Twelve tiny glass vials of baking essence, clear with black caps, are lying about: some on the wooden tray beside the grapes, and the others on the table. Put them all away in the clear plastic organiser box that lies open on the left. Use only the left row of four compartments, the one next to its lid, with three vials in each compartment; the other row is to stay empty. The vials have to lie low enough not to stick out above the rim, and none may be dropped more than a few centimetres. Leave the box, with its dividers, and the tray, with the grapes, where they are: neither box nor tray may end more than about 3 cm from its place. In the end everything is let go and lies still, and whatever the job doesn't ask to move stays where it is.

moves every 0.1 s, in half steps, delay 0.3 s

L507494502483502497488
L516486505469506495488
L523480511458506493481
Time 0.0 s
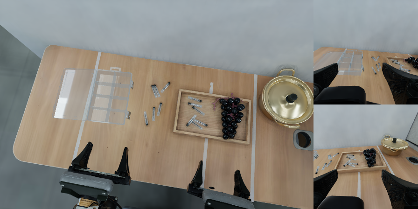C574 R543652248520538591597505477099 L466650260522526594597490480099

L529476516454506491486
L531482522451506491481
L533486525451504494487
L535494531449502495481
L533498535452498498487
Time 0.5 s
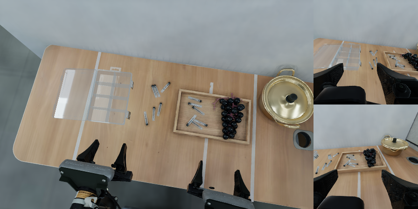C574 R543652248520538591597505477099 L469647262526546585597483480072

L533506542451498501481
L537510545451498504487
L540518545452498505481
L545524544452496505487
L543536545451494508494
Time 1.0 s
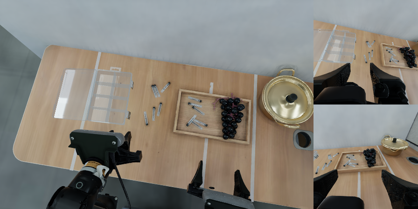C574 R543652248520538591597505477099 L476645270527574561596475487039

L546542546451494511500
L545550541455494513500
L540548535461494514500
L532544526468494514500
L526538518474496512500
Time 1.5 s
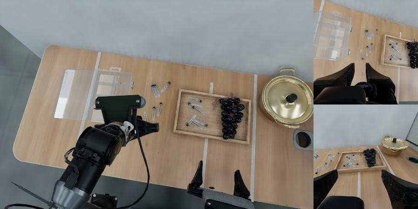C574 R543652248520538591597505477099 L485652280522591535597477497026

L519532513480496510500
L517526510484498509500
L513520508488498507500
L510516507490498507500
L509514506490498507500
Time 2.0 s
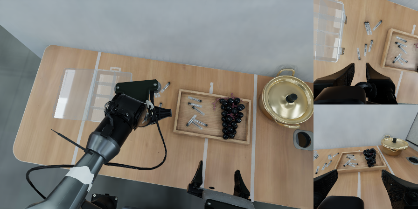C574 R543652248520538591597505477099 L491660285514597517599485504026

L509514506490498507500
L508514504490498507500
L508512504492498506500
L506508501495500504500
L504504499
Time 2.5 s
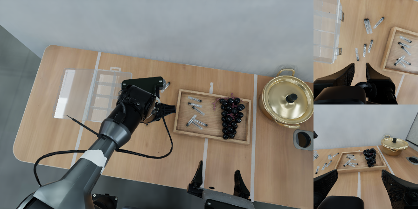C574 R543652248520538591597505477099 L493664287511599511599489506026

hold
hold
L494522499492494503500
L488540501489490505500
L485548503489488505500
L485544503489488505500
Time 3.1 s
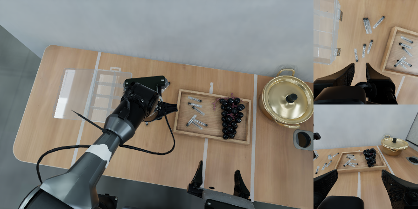C574 R543652248520538591597505477099 L494665288510599509599490507026

L486538505492488503500
L490528503495492504500
L491522504498494501500
L492522503
L492524503500494500500
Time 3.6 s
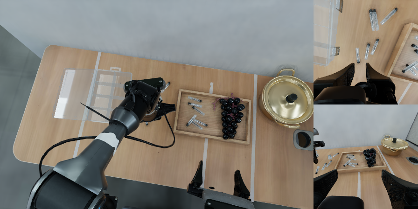C574 R543652248520538591597505477099 L493673288506600502599494512026

L492524503
L492524503
L492520503
L494516502
L494510502
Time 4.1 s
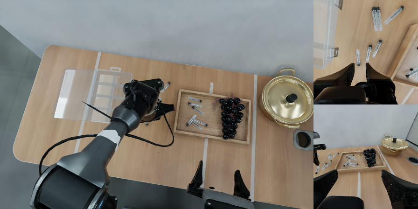C574 R543652248520538591597505477099 L492676288505600502599494514026

L496508501
L494506499
L494506499
L496506501
L496504501
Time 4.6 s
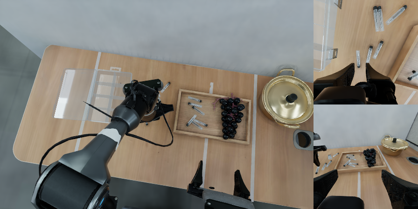C574 R543652248520538591597505477099 L492678288506600502599494515026

hold
hold
hold
hold
L494516505500498500493
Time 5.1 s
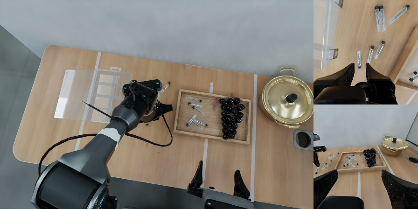C574 R543652248520538591597505477099 L491678288505600502599494516026

L489534508501498502493
L490542507
L495540504
L500528503
L500520503
L500510503500500500493
L498506501500500500493
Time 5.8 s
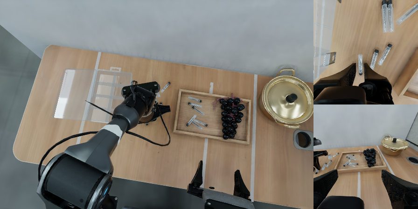C574 R543652248520538591597505477099 L490685289505600502598495517020

L500504500500500500489
L503502500500500500492
L502502499
hold
hold
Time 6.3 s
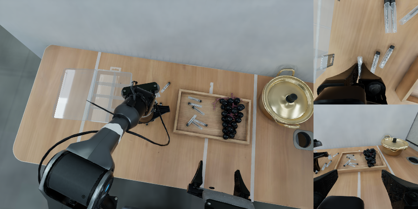C574 R543652248520538591597505477099 L489687289505600502598495517009

L500500500
L500498500
L500478500
L500456500
L500424500
L502398503
L501418502
L502450499
L500474497
L500482497
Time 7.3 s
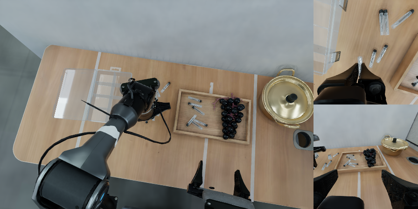C574 R543652248520538591597505477099 L490678290505600502598495518008

L500482500
L500482500
L501484502
L501490502
L500496500
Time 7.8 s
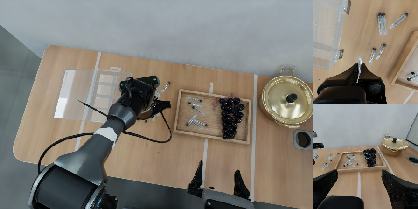C574 R543652248520538591597505477099 L489675290504600502598495518008

hold
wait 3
L483496510499488498500
L465492520499476498500
L452490530499462498500
L449490532500452500500
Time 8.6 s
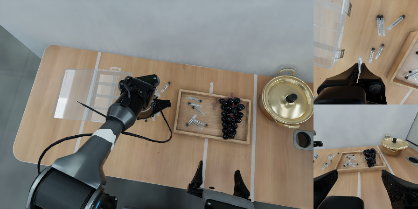C574 R543652248520538591597505477099 L489673290505600502598495518008

L449494532499448498500
L449496532499446498500
L446500532497448500500
L448500530497446500500
L448502530496448498500
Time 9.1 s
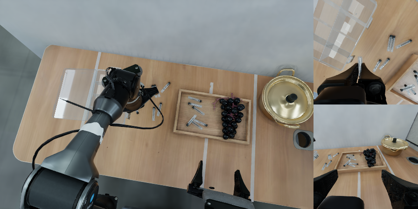C574 R543652248520538591597505477099 L479670297504600505589494546008

L448502530496446498500
L448506530497446500500
L449508532497446500500
L449510532499448498500
L448510530498448497500
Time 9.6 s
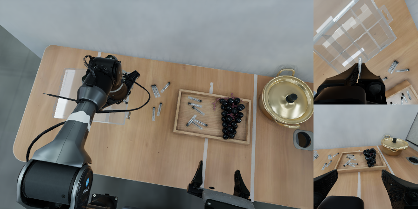C574 R543652248520538591597505477099 L469669304503600506569493572008

L451512528496450498500
L458512523496456498500
L465512520496462498500
L478510511497476500500
L484512509497480500500
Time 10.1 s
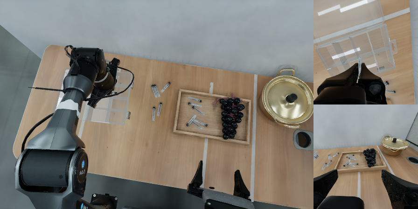C574 R543652248520538591597505477099 L458669312501600507540493591008

L486512508497482500500
L483514510497482500500
L481514509499482498500
L483514507499482498500
L484512509499482498500
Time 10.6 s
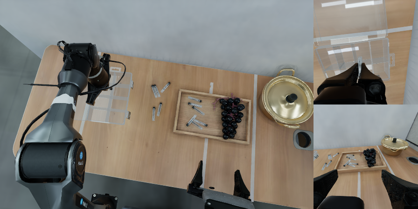C574 R543652248520538591597505477099 L454670315501600507525493597008

L487512509499486498500
L491510509499490498500
L495510504497494500500
L498508501
L500508500
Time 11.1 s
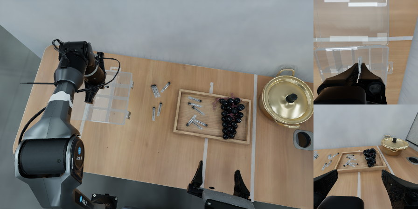C574 R543652248520538591597505477099 L450671317500600507515493599008

L500508500
L500510500
L499508498
L500504500
hold
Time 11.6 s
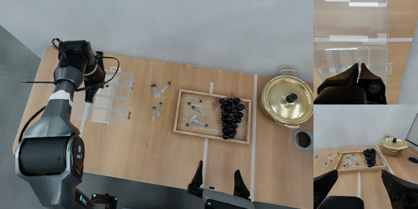C574 R543652248520538591597505477099 L450671317500600506514494599008

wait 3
L493510498
L486518495
L488532497
L493542498
L498542501
L501532502
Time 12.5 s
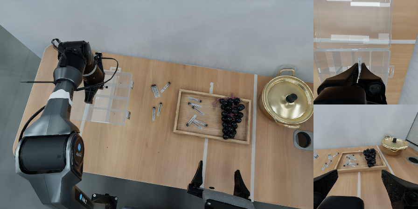C574 R543652248520538591597505477099 L448673316500600505512495599008

L501526502
L501524502
L500524500
L500524500
L500520500
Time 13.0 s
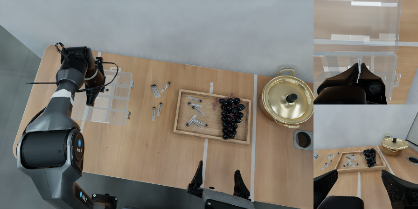C574 R543652248520538591597505477099 L448679316500600505512495599008

L500518500
L500518500
L500514500503504500506
L500510500502504499506
L500508500
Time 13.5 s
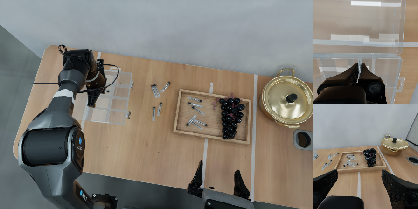C574 R543652248520538591597505477099 L448682316500600505512495599008

L500506500
L500506500
L501504502
L500504500
hold
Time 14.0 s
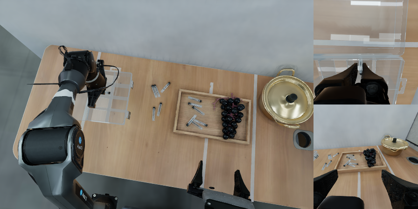C574 R543652248520538591597505477099 L448683316500600505512495599013

hold
hold
hold
hold
L500482500
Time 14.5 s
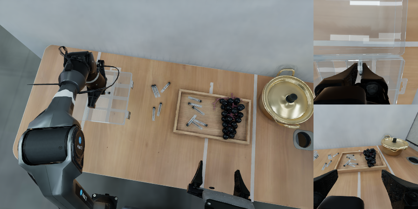C574 R543652248520538591597505477099 L448683316501600505514495599013

L500462500
L500438500
L501416502
L512432503503512500500
L524458502501524502500
L536480501501536502512
L547486503501544502512
L551486505502550503507
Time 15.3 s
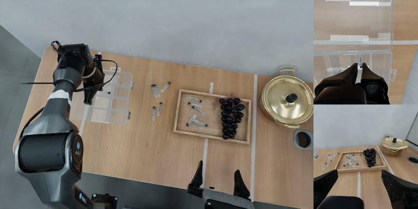C574 R543652248520538591597505477099 L449674316501600506517494598013

L551486505502550503500
L551486505502550503500
L549486506502550503500
L549486506502552503500
L548488507502552503500
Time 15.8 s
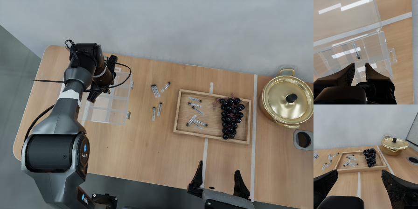C574 R543652248520538591597505477099 L457674316502600505544494590025

L548490505502552503500
L548492505502550503500
L548494505504550505500
L548494507504550505500
L548494507504552505500
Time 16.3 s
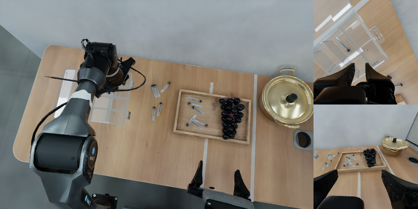C574 R543652248520538591597505477099 L467673316504600506572493569025

L548494507502552503500
L548494507502552503500
L548494507504552505500
L549494506504552505500
L549494506502550503500
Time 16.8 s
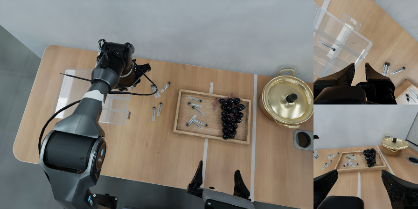C574 R543652248520538591597505477099 L476674316505600505591493541025

L549494506502550503500
L548494505502550503500
L550494503502552503500
L550494503502552503500
L550494503502552503500
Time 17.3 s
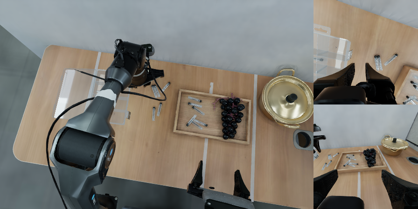C574 R543652248520538591597505477099 L486674317506600505600493505025

L550496503502550503500
L550496503502550503500
L548494502502550503500
L548494502502550503500
L546494501502546503500
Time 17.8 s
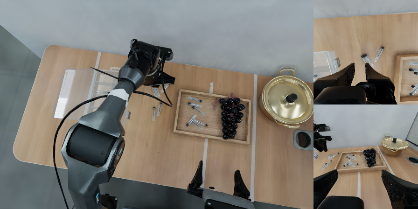C574 R543652248520538591597505477099 L494675317507600505596494474025

L537494500501536502500
L528500497501526502500
L519504496498518501500
L516508495498516501500
L516510495498514501500
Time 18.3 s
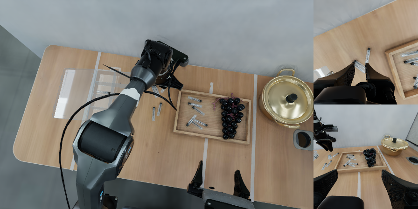C574 R543652248520538591597505477099 L501675317507600504584496447025

L518508497498514501500
L518508497498514501500
L516504498500510500500
L514498499500506500500
L513494501
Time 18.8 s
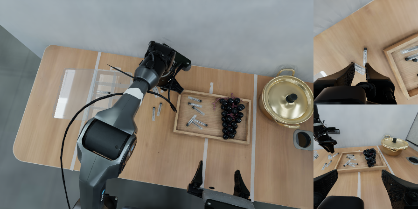C574 R543652248520538591597505477099 L502679316506600501579496439025

L513492501
L512492499
L510490500
L509492499
L504494499
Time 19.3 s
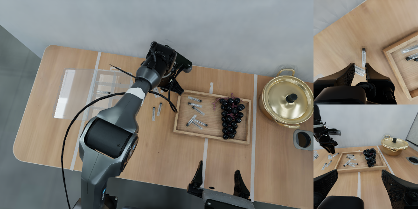C574 R543652248520538591597505477099 L503680316506600500577496437025

hold
hold
hold
hold
hold
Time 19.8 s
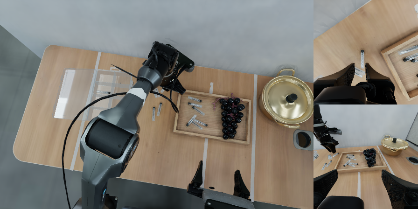C574 R543652248520538591597505477099 L504679316506600501577496436025

hold
L508510504
L516520508497502502500
L513528508
L506534501494502505500
L499534498495500504500
L499532498
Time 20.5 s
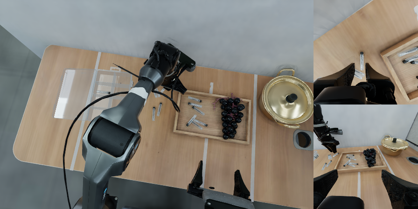C574 R543652248520538591597505477099 L506680317506600501576496435025

L500528500
L497526500
L498522501501500502489
L497520500501500502489
L497514500501500502485
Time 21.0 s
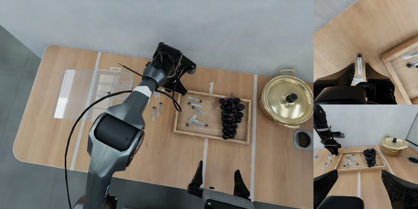C574 R543652248520538591597505477099 L506685317505600498576495435025

L497512500501500502490
L498512501
L498512501
L498510501
L498508501
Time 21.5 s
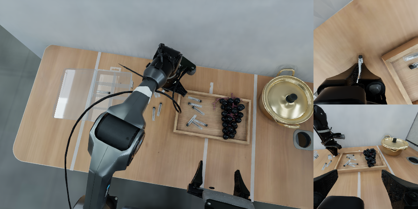C574 R543652248520538591597505477099 L506686317505600498576495435008

L498506501
L498484501
L498462501503498498500
L498430501509498496500
L498400501514498492500
L498416501512500493500
L498446497505500496500
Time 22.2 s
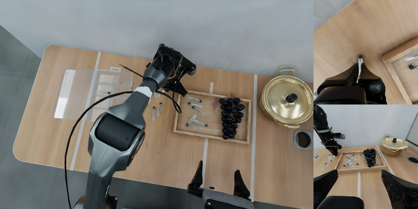C574 R543652248520538591597505477099 L506684317505600500576496435008

L495476494
L494486492
L495486494
L494486495
L496486498
